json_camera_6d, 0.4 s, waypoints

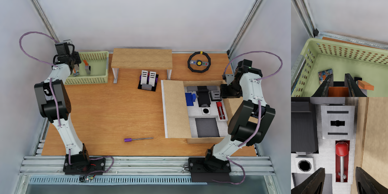R 415 -2 957, -1 36 93, 100 -1 1, 39. L -423 -239 1066, -19 -41 89, 97 -21 11, 16. Camera 961, 0 -50 -86
{"right": {"position": [0.415, -0.002, 0.957], "rotation": [-0.016, -0.932, 0.361, 1.000, -0.013, 0.011], "gripper": 0.039}, "left": {"position": [-0.423, -0.239, 1.066], "rotation": [-0.141, -0.889, -0.436, 0.972, -0.209, 0.111], "gripper": 0.016}}

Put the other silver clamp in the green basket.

{"right": {"position": [0.415, -0.002, 0.957], "rotation": [-0.017, -0.932, 0.363, 1.000, -0.014, 0.012], "gripper": 0.039}, "left": {"position": [-0.420, -0.237, 1.103], "rotation": [-0.115, -0.865, -0.489, 0.978, -0.183, 0.095], "gripper": 0.000}}
